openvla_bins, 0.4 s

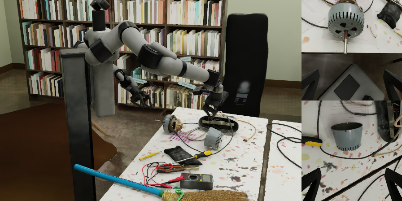R 302 46 1620, 11 70 70, 54 -64 55, 89. L -22 35 1962, 57 76 -31, -44 -3 -90, 89. Base. Camera 826, 0 -94 -34

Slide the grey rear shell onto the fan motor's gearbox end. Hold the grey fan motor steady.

128 128 128 128 128 128 252 128 128 128 128 128 128 253 140 117 133
